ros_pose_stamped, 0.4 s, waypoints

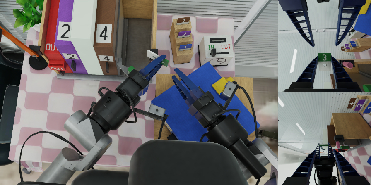R 347 -55 316, 77 64 0, 0 0 -100, 59. L 390 -10 319, 76 -65 0, 1 1 -100, 42. Camera 96 33 1106, 25 1 -97, 5 -100 0
right_pose: {position: {x: 0.3467, y: -0.0548, z: 0.3160}, orientation: {x: -0.642, y: 0.299, z: -0.299, w: 0.639}}
right_gripper: {position: 0.0587}
left_pose: {position: {x: 0.3902, y: -0.0097, z: 0.3190}, orientation: {x: -0.293, y: 0.642, z: -0.641, w: 0.302}}
left_gripper: {position: 0.0415}

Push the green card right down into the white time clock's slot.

right_pose: {position: {x: 0.3824, y: -0.0277, z: 0.3190}, orientation: {x: -0.638, y: 0.296, z: -0.298, w: 0.645}}
right_gripper: {position: 0.0598}
left_pose: {position: {x: 0.3899, y: -0.0082, z: 0.3181}, orientation: {x: -0.297, y: 0.640, z: -0.641, w: 0.301}}
left_gripper: {position: 0.0347}
